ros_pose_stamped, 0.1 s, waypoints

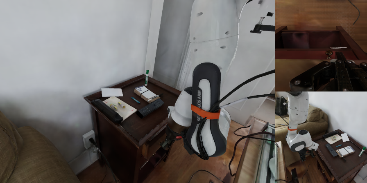R 364 57 179, 11 0 -99, 1 100 0, 1. Camera 217 459 732, 57 -63 -53, -71 -70 8
pose: {position: {x: 0.3640, y: 0.0568, z: 0.1790}, orientation: {x: 0.006, y: 0.998, z: 0.001, w: 0.057}}
gripper: {position: 0.0012}

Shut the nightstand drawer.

pose: {position: {x: 0.3980, y: 0.0554, z: 0.1730}, orientation: {x: 0.005, y: 0.997, z: -0.003, w: 0.080}}
gripper: {position: 0.0013}
